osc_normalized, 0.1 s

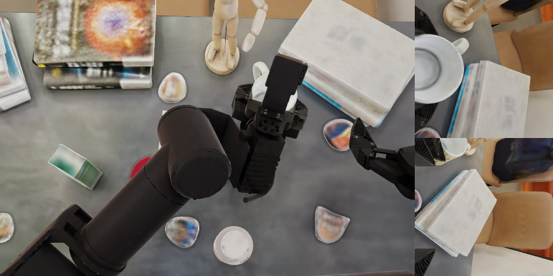R 369 -237 198, 79 9 -61, 13 -99 2, 108. L 432 -68 86, 64 -20 -75, -31 -95 -1, 80. Camera 150 43 849, 26 1 -97, 3 -100 0

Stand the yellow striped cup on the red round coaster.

[0.000, 0.000, 0.000, 0.000, 0.000, 0.000, -1.00, -0.038, 0.057, 0.101, 0.000, 0.000, 0.000, 0.28]
